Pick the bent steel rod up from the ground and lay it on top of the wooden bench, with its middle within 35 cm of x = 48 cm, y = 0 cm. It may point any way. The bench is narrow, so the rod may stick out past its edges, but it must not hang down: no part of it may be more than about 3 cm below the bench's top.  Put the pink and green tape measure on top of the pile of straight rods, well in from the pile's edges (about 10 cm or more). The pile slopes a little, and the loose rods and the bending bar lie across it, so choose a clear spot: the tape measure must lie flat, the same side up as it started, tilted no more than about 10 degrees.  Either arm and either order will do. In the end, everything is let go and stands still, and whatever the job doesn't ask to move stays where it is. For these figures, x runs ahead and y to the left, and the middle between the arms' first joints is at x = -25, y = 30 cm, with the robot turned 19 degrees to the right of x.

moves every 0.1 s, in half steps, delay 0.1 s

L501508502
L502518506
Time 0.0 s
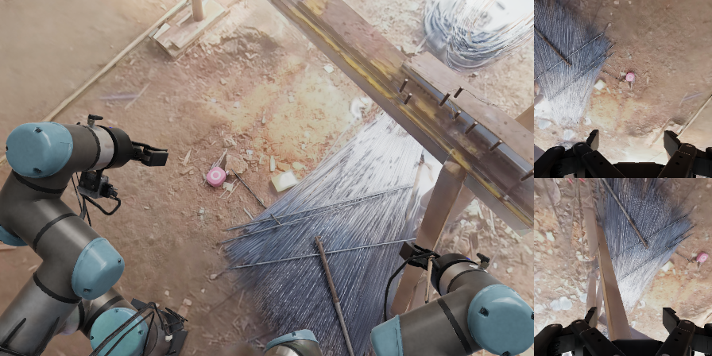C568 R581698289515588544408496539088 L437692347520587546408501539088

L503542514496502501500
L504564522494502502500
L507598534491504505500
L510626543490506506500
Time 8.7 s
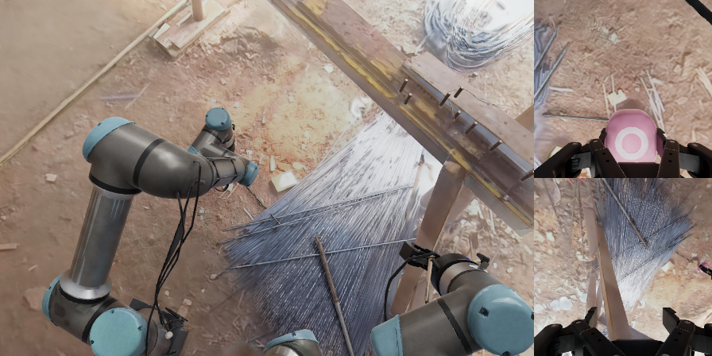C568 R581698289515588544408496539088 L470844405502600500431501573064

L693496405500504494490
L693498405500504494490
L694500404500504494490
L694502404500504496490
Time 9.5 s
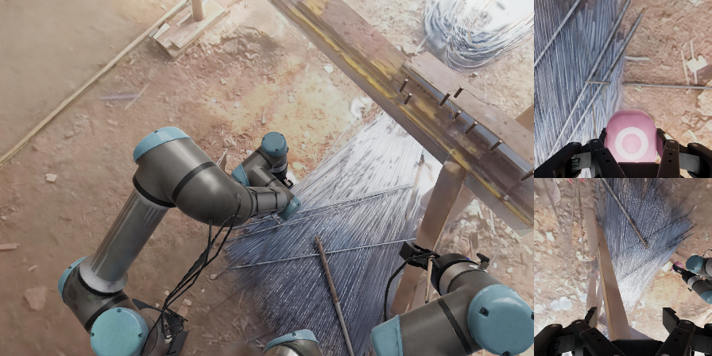C568 R581698289515588544408496539088 L517844383506600500434504575064

L694504404498504494490
L694504404498504494490
L694504402499504496490
L694508402500504496490
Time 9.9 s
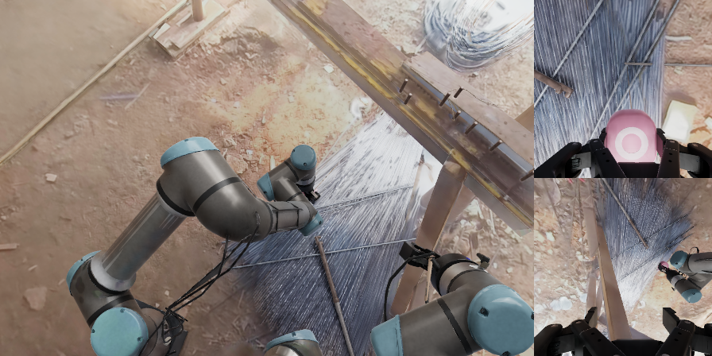C568 R581698289515588544408496539088 L540845372509600499435506576064

L694512402500504496490
L683526406
L674540412
L647550424
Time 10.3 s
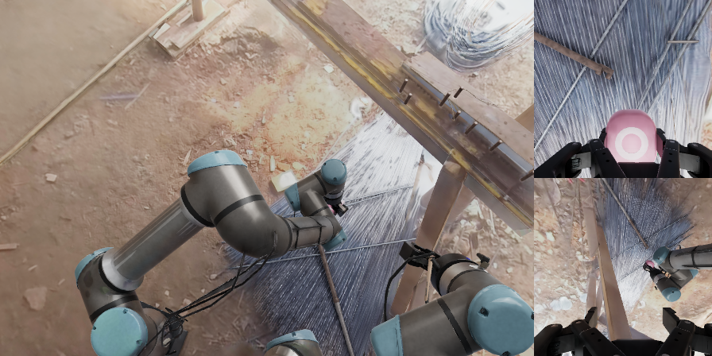C568 R581698289515588544408496539088 L563847361510599500437507577064

L625556435
L593550452
L567540463
L543528477
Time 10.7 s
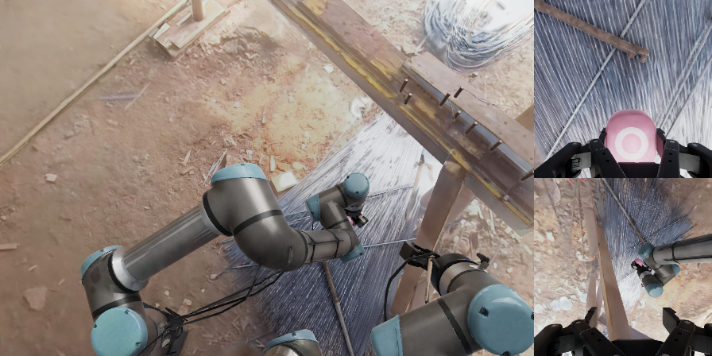C568 R581698289515588544408496539088 L577853354511599500437507577064

L525516486
L514508491
L507504495
L505502496
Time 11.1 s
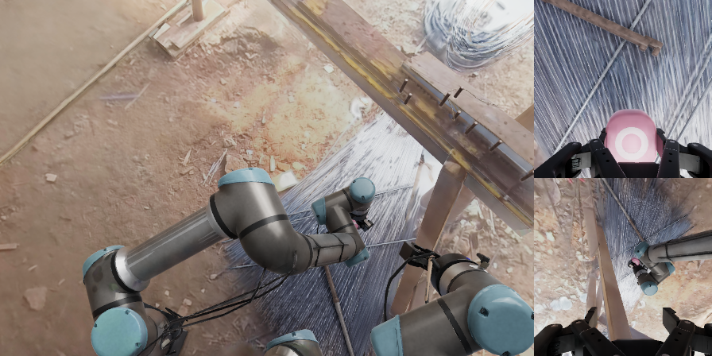C568 R581698289515588544408496539088 L580855352511599500437507577064

L501500497
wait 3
L499506498
L499516498
L499532498
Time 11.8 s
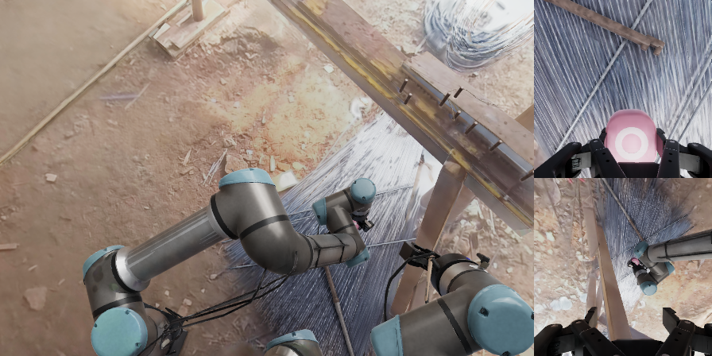C568 R581698289515588544408496539088 L580856352511599500437507577064

L500548500
L503550501
L503550501
L503542501
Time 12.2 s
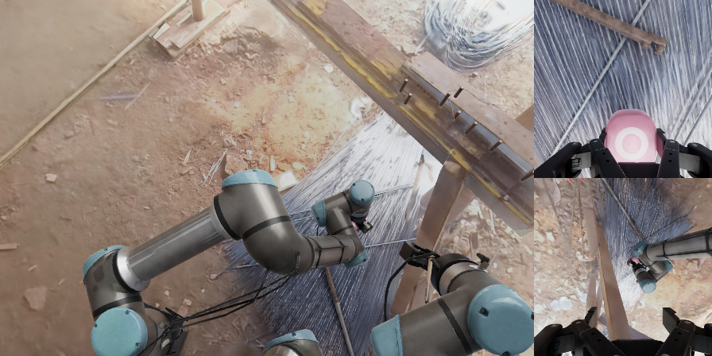C568 R581698289515588544408496539088 L580861352510599499437507577064

L500536500
L500524500
L500516500
L501508502
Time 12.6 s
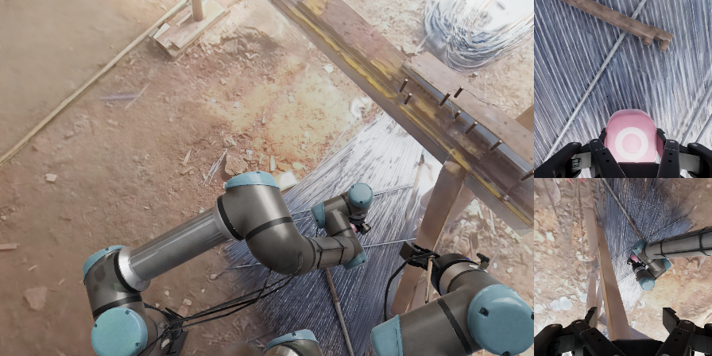C568 R581698289515588544408496539088 L580865352510599499437507577064

hold
hold
hold
L500498500499500498524
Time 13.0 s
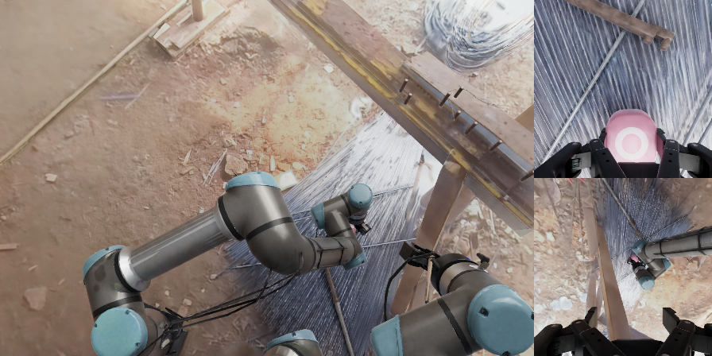C568 R581698289515588544408496539088 L580866352511599499437507577064

L500498500499500498524
L500498500499500498524
L498498501500500500524
L496490500500500500518
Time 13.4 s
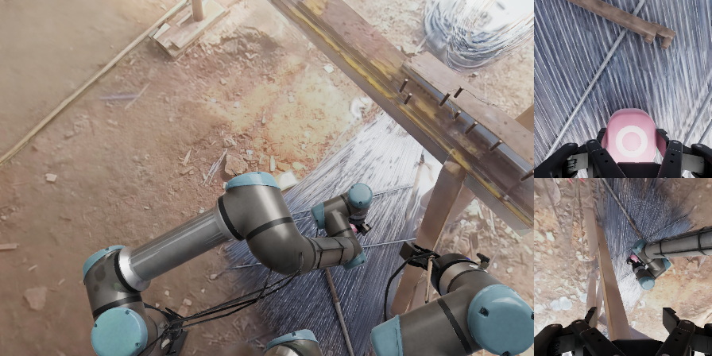C568 R581698289515588544408496539088 L580866352511599499437508577084

L496480500
L492452501
L491426504
L478408510
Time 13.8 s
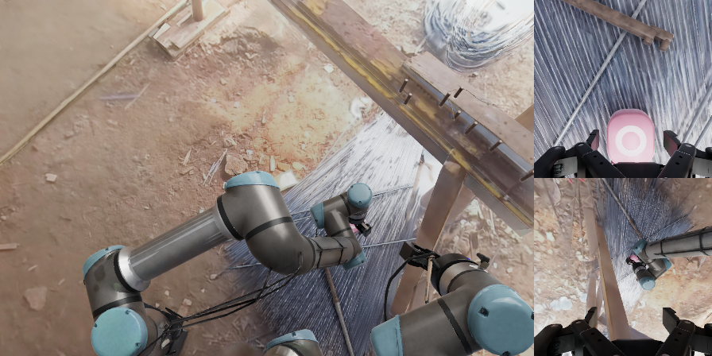C568 R581698289515588544408496539088 L579863352511599499437508577087

L469400514
L468412517
L469428514
L478450510
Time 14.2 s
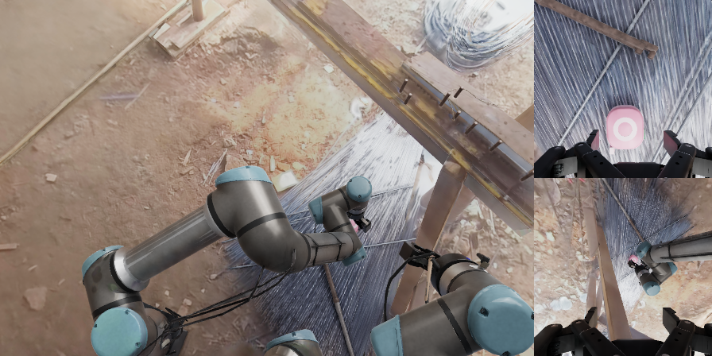C568 R581698289515588544408496539088 L576852353511599499437508577087

L485468506
L493482503
L496490501
L498494501
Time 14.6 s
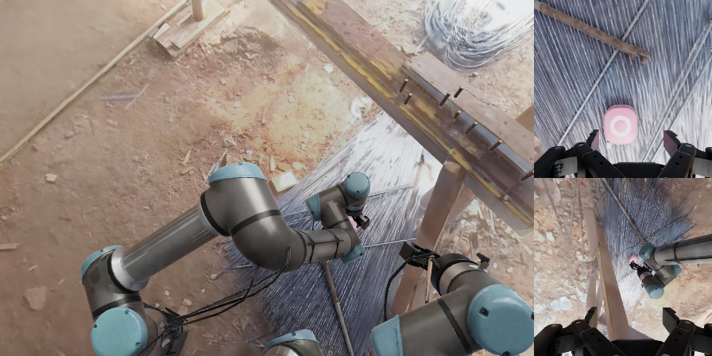C568 R581698289515588544408496539088 L575849354511599499437508577087

L498494501
L498496501
L498496501
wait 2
L491496504
L483494506
L459490516
L438488524
L402482535
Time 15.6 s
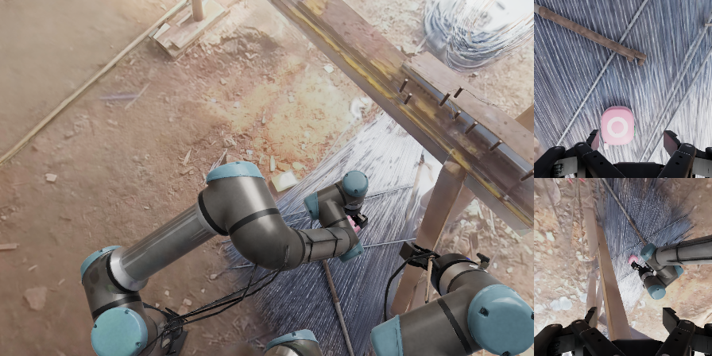C568 R581698289515588544408496539088 L571848355511599499437507577087

L374478546
L345476555502500499463
L325478563501500497463
L312484568505500496463
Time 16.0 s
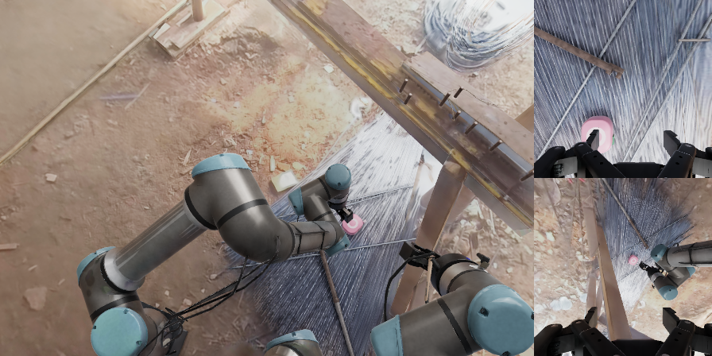C568 R581698289515588544408496539088 L556845361511599500437507577087

L304492569507500495490
L300498570510500492478
L298504571512500491493
L298508571512500491500
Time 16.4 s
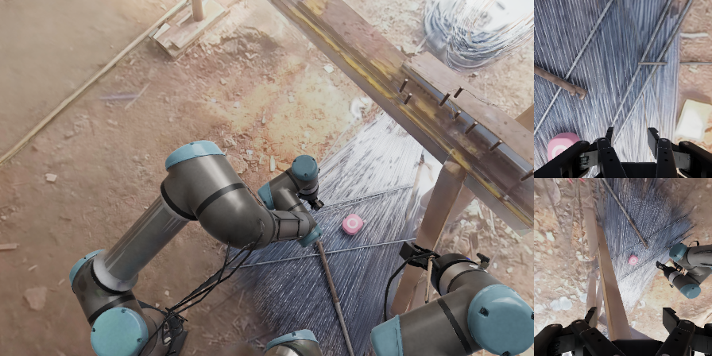C568 R581698289515588544408496539088 L532844370514599502437507577050

L299510573512500491500
L299512573514500491500
L299512573514500491500
L298512571514498491500
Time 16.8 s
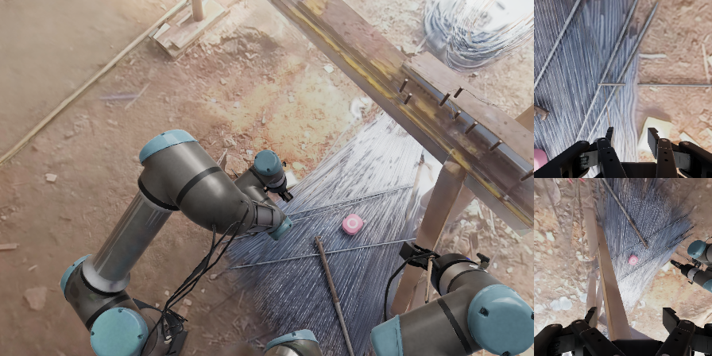C568 R581698289515588544408496539088 L508846379517598507437505578050

L296512572514498491500
L296514572514498491500
L296516572512500491500
L295516570512500491500
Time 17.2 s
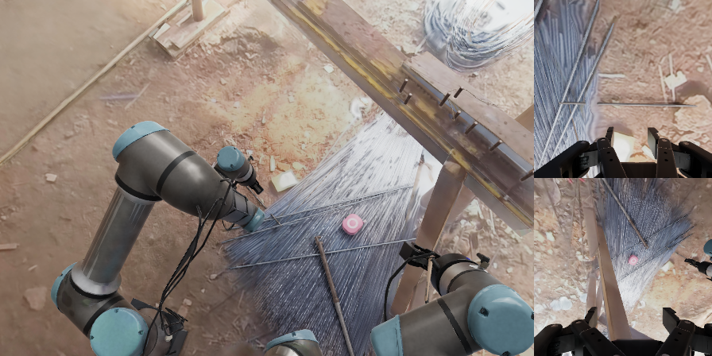C568 R581698289515588544408496539088 L484847388521597513437503578050

L295516570512500491500
L295516570512500491500
L295518570514498491500
L297524569512498491500
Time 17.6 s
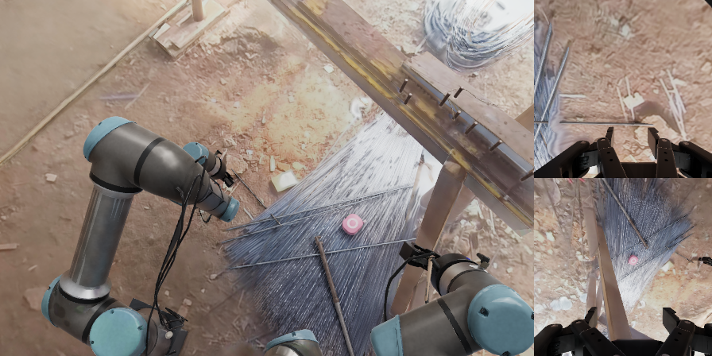C568 R581698289515588544408496539088 L459848397525595518437502578050

L300532570512498491500
L316554567510500494500
L329574562509500495500
L359584550506500498500
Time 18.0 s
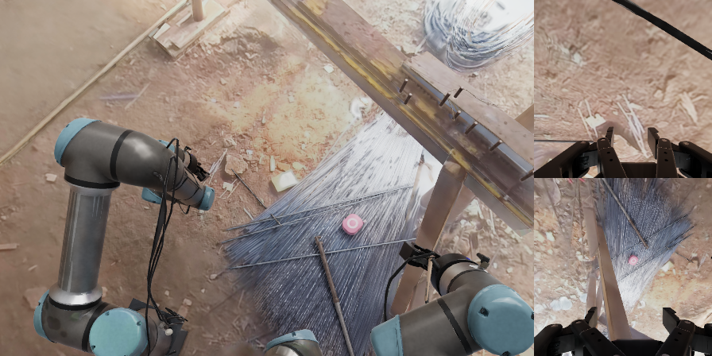C568 R581698289515588544408496539088 L436853405528593522437501577050

L383588541
L415574529
L440560521
L462542512
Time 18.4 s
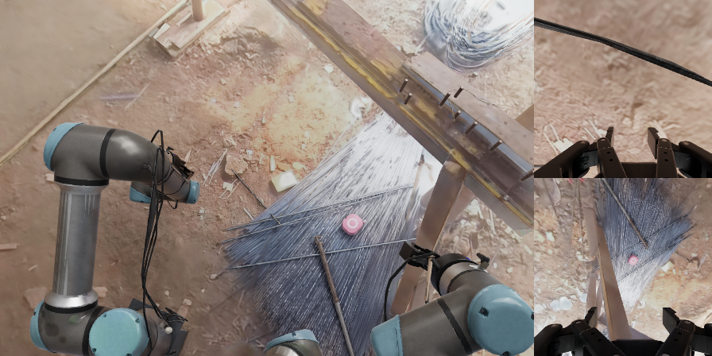C568 R581698289515588544408496539088 L422862410529593524437500577050

L477526507
L489516504
L494510502
L498506501
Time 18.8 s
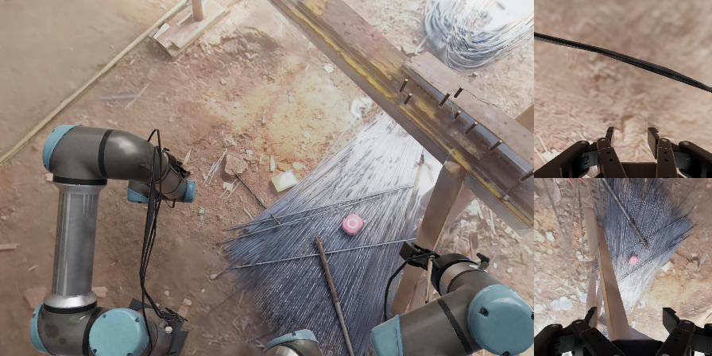C568 R581698289515588544408496539088 L420865411529593524437500577050

L500504500
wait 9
L500508500
L500516500
L500522500
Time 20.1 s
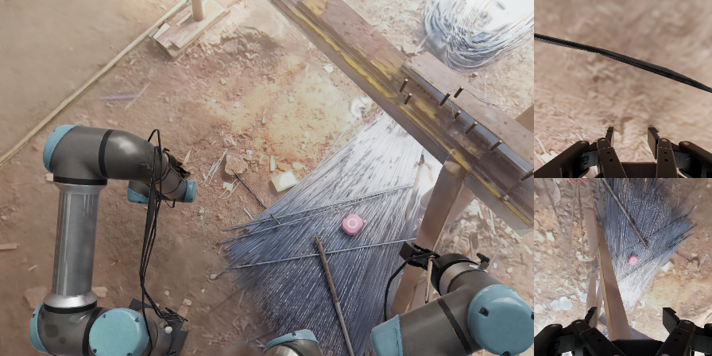C568 R581698289515588544408496539088 L420866410529593523437500577050

L500524500
L500524500
L500522500
L500516500
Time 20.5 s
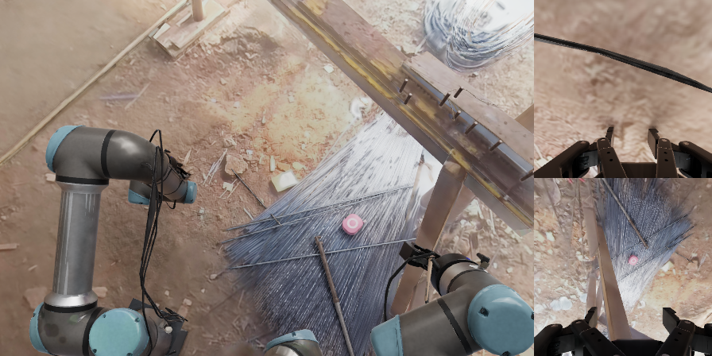C568 R581698289515588544408496539088 L420869410529593523437500577050

L501510502
L501506502
hold
hold
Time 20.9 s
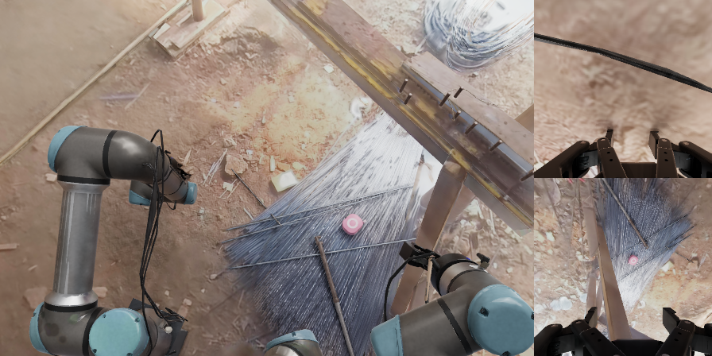C568 R581698289515588544408496539088 L420870410529593523437500577050

L500500500500500500460
L500500500500500500460
L500500500500500500460
hold
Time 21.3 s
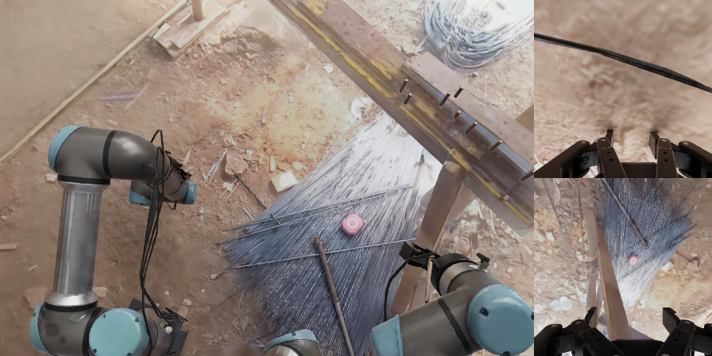C568 R581698289515588544408496539088 L420870410529593523437500577034

L500500500500500500466
L500500500500500500480
L500500500500500500490
L500500500500500500490
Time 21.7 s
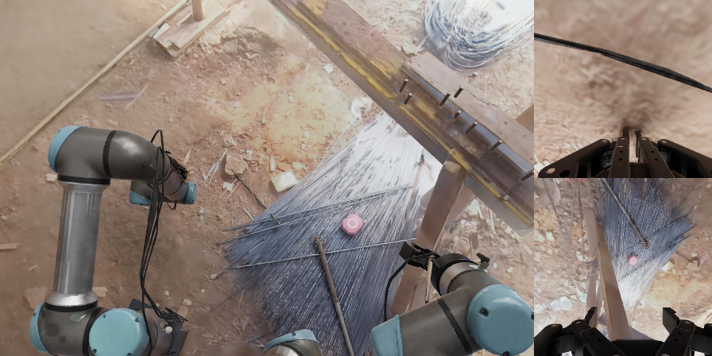C568 R581698289515588544408496539088 L420870410529593523437500577005

L500500500500500500495
L500490500500500500495
L500480500500500500495
L500452500
L500426500
L500386500
